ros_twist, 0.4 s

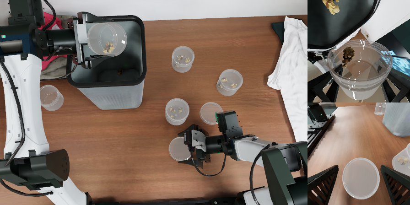R 197 -66 35, 3 87 -49, 100 -6 -4, 94. L 402 129 387, 27 -90 -35, 79 0 61, 79. Camera 26 37 922, 36 -1 -93, -4 -100 0

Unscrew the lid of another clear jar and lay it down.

right_twist: {linear: {x: 0.116, y: -0.053, z: 0.122}, angular: {x: -0.15, y: -0.06, z: -1.13}}
right_gripper: {position: 0.095}
left_twist: {linear: {x: 0.000, y: -0.003, z: -0.013}, angular: {x: 0.04, y: 0.03, z: 0.01}}
left_gripper: {position: 0.039}
